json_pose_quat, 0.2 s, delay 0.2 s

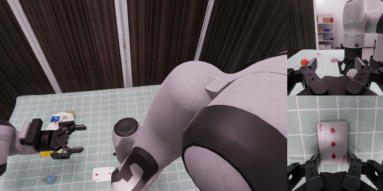R 295 6 23, -1 1 -100, -100 -6 1, 52. L 366 175 180, 3 -100 1, -100 -3 0, 78. Camera 9 -36 809, 66 -2 -75, -4 -100 -1
{"right": {"position": [0.295, 0.006, 0.023], "rotation": [0.002, 0.729, -0.684, -0.007], "gripper": 0.052}, "left": {"position": [0.366, 0.175, 0.180], "rotation": [0.493, 0.505, -0.492, 0.511], "gripper": 0.078}}

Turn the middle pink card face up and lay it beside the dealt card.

{"right": {"position": [0.300, 0.016, 0.019], "rotation": [-0.005, 0.720, -0.694, -0.007], "gripper": 0.042}, "left": {"rotation": [0.493, 0.504, -0.491, 0.511]}}
